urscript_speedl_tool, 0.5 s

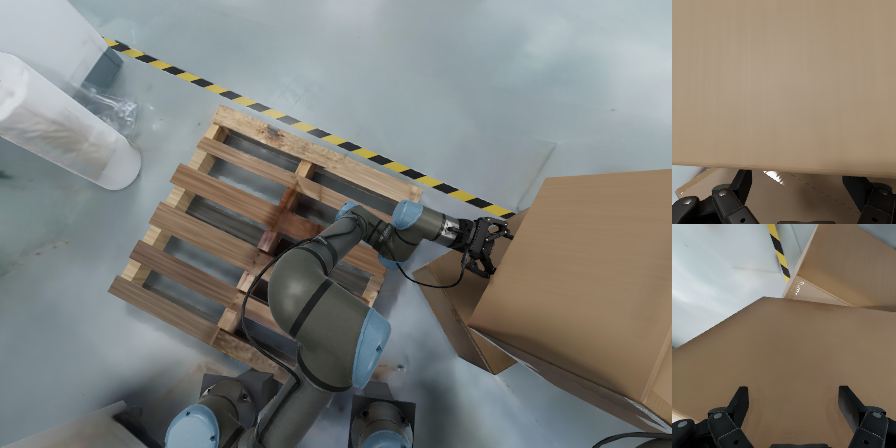R 781 823 -99, -46 55 70, -64 34 -69, 88. L 397 946 124, 91 24 -33, -36 11 -93, 88. Camera 1326, -5 97 22, 100 6 0

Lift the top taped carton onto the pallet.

speedl(in_tool([0.000, 0.001, 0.004, -0.01, -0.03, -0.01]), a=5) # right
rq_move(0) # right
speedl(in_tool([0.000, 0.000, 0.000, 0.00, 0.00, 0.00]), a=5) # left
rq_move(0) # left
